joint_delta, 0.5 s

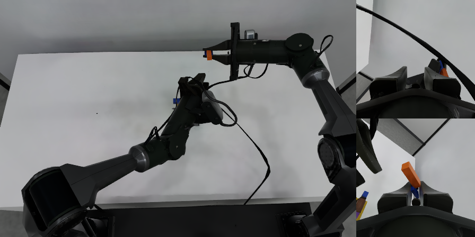R joints 3 115 -98 72 63 44, 450 -37 376, 24 91 -32, 76 3 65, 10. L joints -55 99 -59 -53 -37 105, 378 -20 344, 89 -41 -18, 34 36 87, 27. Camera 20 38 954, 38 2 -93, -1 -100 -2

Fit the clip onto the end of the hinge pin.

R477471554329509553490 L455457590511533598500
